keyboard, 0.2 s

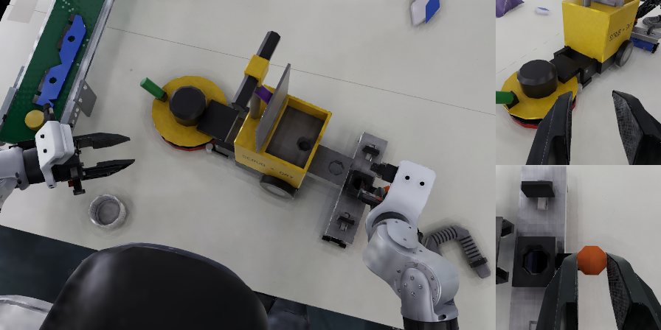R 214 698 156, 23 77 59, 92 2 -39, 19. L -177 634 206, 93 26 27, 28 -1 -96, 30. Camera 761, 0 96 28, 100 0 0

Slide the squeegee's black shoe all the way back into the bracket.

R> w1 x12
